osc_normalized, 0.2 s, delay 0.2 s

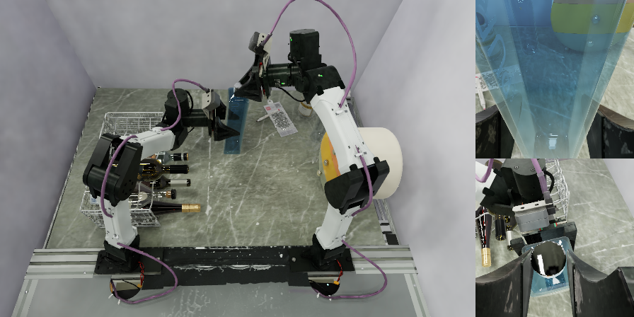R 376 -31 380, 18 95 -26, 98 -19 1, 31. L 381 -28 216, 4 -100 0, -100 -4 -2, 60. Camera -189 1 931, 52 -4 -85, -1 -100 4

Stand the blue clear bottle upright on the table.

[-0.003, -0.001, 0.003, -0.003, -0.001, 0.005, 1.00, -0.002, -0.001, 0.002, 0.000, 0.000, 0.000, 0.57]
